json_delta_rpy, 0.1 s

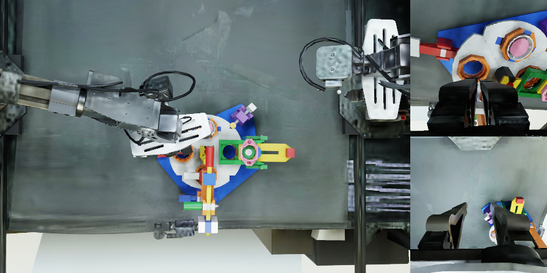R -6 -293 241, 0 9 -100, -100 1 0, 37. L -127 7 117, -22 -22 -95, 28 -95 16, 0. Camera -122 0 852, 3 -6 -100, 0 -100 6

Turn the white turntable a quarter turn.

{"left": {"position": {"x": -0.1, "y": -0.2, "z": 0.5}}}
